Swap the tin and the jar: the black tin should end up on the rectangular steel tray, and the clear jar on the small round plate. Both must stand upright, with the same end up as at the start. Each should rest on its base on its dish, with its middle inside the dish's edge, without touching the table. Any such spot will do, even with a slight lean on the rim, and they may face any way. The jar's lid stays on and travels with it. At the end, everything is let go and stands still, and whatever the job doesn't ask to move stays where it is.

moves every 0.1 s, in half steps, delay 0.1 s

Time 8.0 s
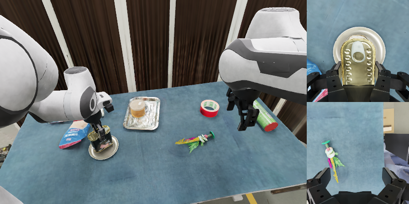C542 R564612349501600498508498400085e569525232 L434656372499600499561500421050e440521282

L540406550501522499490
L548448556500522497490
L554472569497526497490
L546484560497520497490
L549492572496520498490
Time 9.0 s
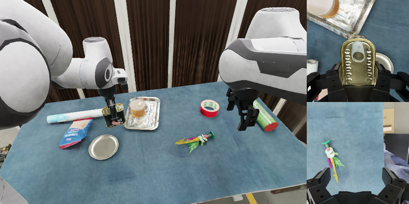C542 R564612349501600498508498400085e569525232 L450641392499600502535502406050e443522287

L555490591497526500490
L546490575497520500490
L550490579497520500490
L551490581496524498490
L556488589496526498490
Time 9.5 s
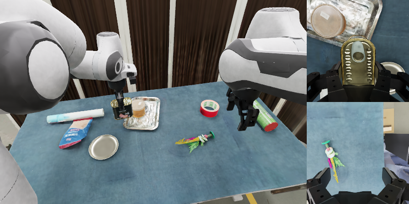C542 R564612349501600498508498400085e569525232 L458642404499600502522502402050e443527297

L547488576496520498490
L548490580497522500490
L551490583497524500490
L558488591499526499490
L550486576497520497490
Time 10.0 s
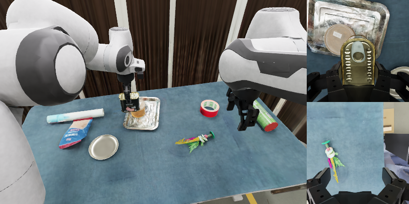C542 R564612349501600498508498400085e569525232 L466642416498600501507501400050e445533307

L552490579497520497490
L552492582497524497490
L555492588497526497490
L548490578497520497490
L546492572497518497490
